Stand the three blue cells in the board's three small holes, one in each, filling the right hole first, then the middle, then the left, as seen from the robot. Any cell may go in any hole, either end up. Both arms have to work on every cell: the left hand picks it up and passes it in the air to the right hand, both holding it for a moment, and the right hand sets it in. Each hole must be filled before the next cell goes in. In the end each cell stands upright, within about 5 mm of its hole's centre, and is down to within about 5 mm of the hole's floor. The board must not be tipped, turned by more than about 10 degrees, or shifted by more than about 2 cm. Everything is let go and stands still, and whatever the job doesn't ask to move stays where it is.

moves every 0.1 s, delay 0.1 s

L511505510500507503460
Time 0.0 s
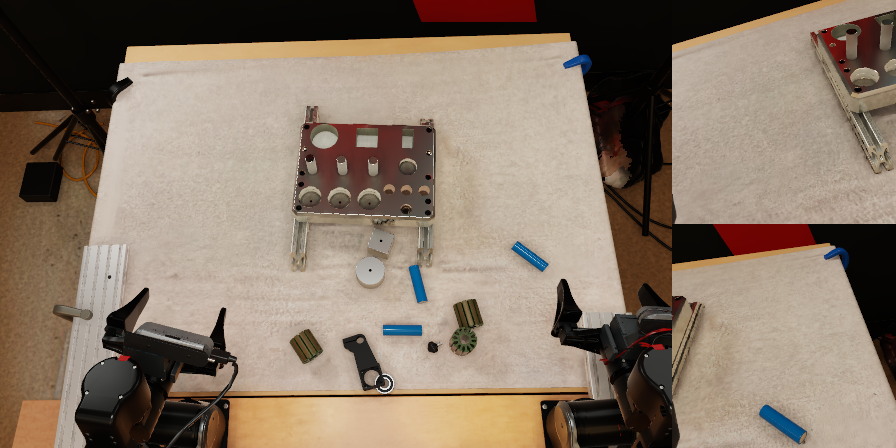C568 R575689303497544590599510498100 L431687295514546588596515477100

L521511519499514506460
L520511518499513506460
L524510520500514507465
L530510521500516508478
L527509519500514506492
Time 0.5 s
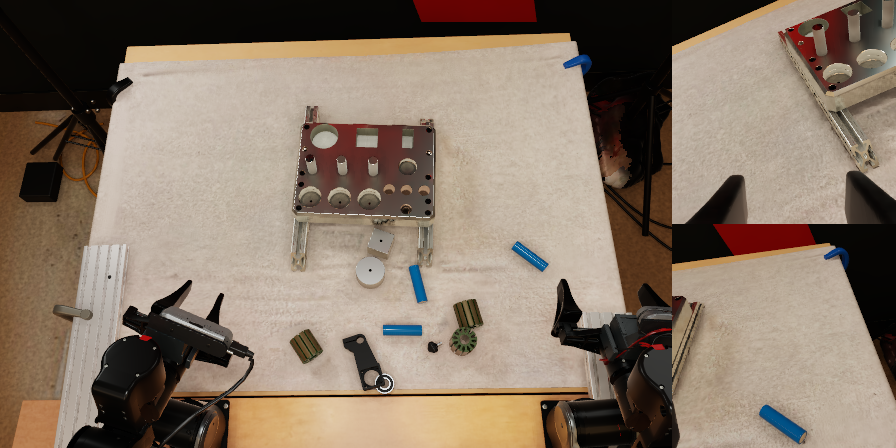C568 R575689303497544590599510498100 L439691301526549583589522459033

L529509518500514507500
L533510518500515507500
L534510516500515507500
L536510515500515507500
L538510514500516507500
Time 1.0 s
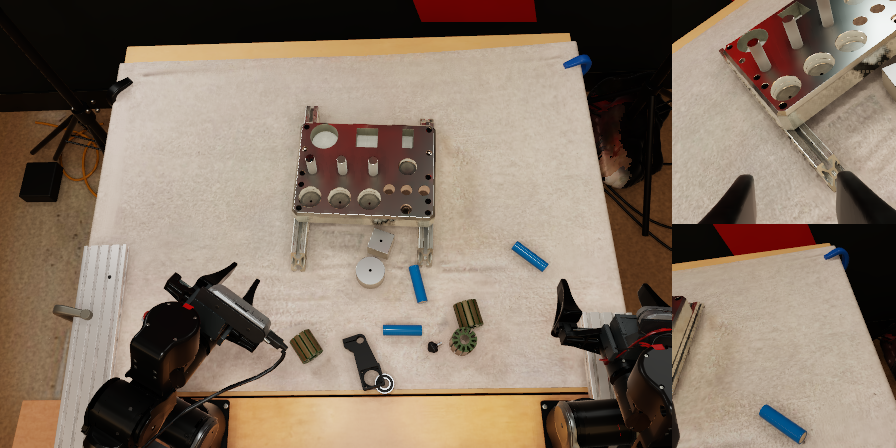C568 R575689303497544590599510498100 L451695308537553576576530442033

L536510513500515506500
L538509512501515506500
L541509511501516506500
L543508509500516506500
L544506509501516505500
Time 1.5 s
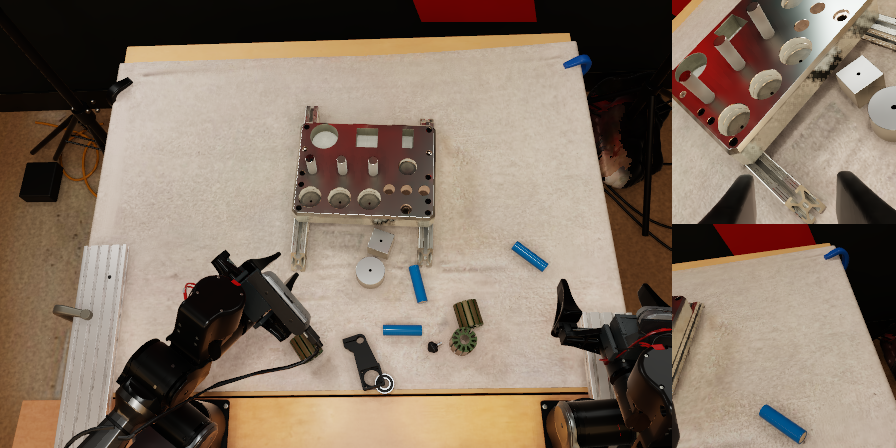C568 R575689303497544590599510498100 L465702313545560567559536428033

L546504508501517504500
L545504507501516504500
L546504506501517504500
L547505506500517505500
L548506506500517505500
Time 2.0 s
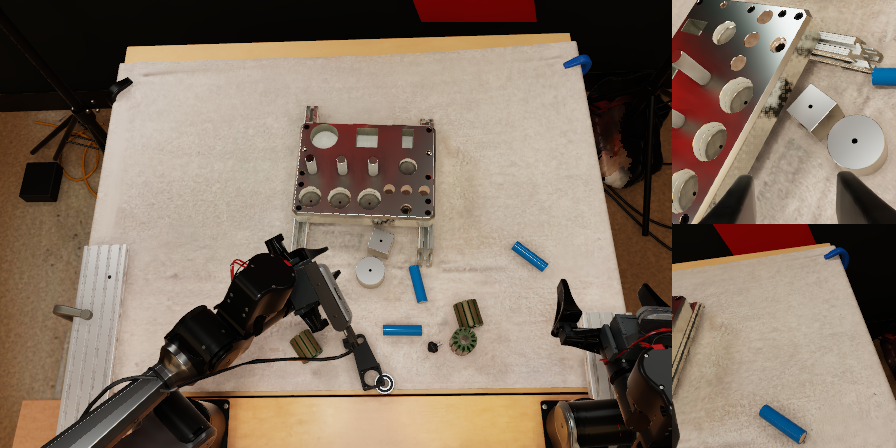C568 R575689303497544590599510498100 L482707316551566555539539417033

L549506505500517505500
L549506505500518505500
L547506504500517505500
L547507504500518505500
L548508504500518505500
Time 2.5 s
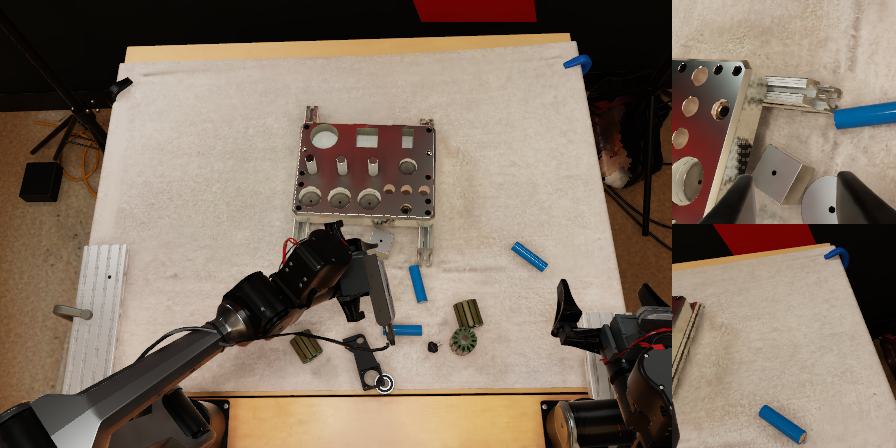C568 R575689303497544590599510498100 L499711319555572542516541410033

L544508504499517504500
L543509505499517505500
L543511505498518506500
L540511505498517506500
L540512505498517506500
